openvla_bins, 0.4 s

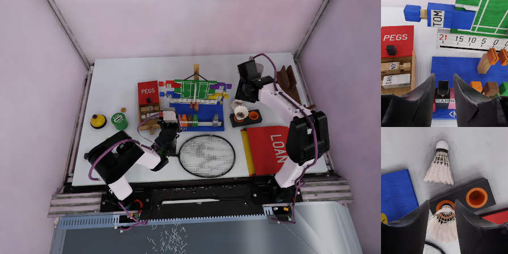R 235 -133 1027, 10 -14 98, 97 23 -7, 33. L -79 -56 994, 1 -87 49, 100 -2 -6, 23. Camera 978, -2 -47 -88

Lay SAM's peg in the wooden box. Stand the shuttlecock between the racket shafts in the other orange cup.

127 106 159 103 130 138 95 128 128 128 128 128 128 64
